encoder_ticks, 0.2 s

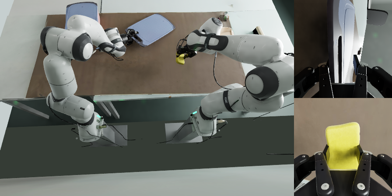R joints 22 -25 -9 -158 24 140 4, 374 -255 103, 5 36 -93, -10 -93 -36, 51. L joints -26 21 -2 -121 -136 141 64, 616 56 64, 57 -75 -34, 22 -26 94, 45. Camera -289 23 1041, 36 -2 -93, -4 -100 1
2303,1765,1944,253,2319,3637,2093,51,1749,2291,2021,675,499,3652,2771,45

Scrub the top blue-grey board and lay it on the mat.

2303,1765,1944,253,2319,3637,2093,11,1730,2300,2010,727,599,3807,2655,45
